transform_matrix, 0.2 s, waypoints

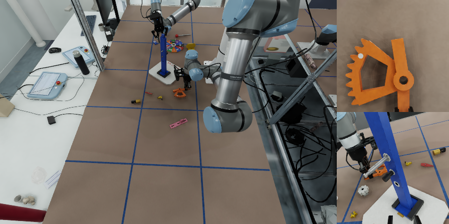R 485 -118 214, -18 80 -58, 97 4 -26, 32. L 282 217 36, 3 -3 -100, 24 -97 4, 15. Camera 383 1114 1006, 2 -57 -82, -100 -4 0
right matrix: 0.185 0.965 -0.184 0.485 0.603 0.036 0.797 -0.118 0.776 -0.258 -0.576 0.214; gripper: 0.032
left matrix: 0.971 0.236 0.030 0.282 0.237 -0.971 -0.029 0.217 0.022 0.035 -0.999 0.036; gripper: 0.015

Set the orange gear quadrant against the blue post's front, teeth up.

right matrix: 0.388 0.909 -0.149 0.466 0.741 -0.212 0.637 -0.129 0.548 -0.358 -0.756 0.254
left matrix: 0.995 0.084 0.062 0.283 0.090 -0.990 -0.111 0.197 0.052 0.116 -0.992 0.076; gripper: 0.000
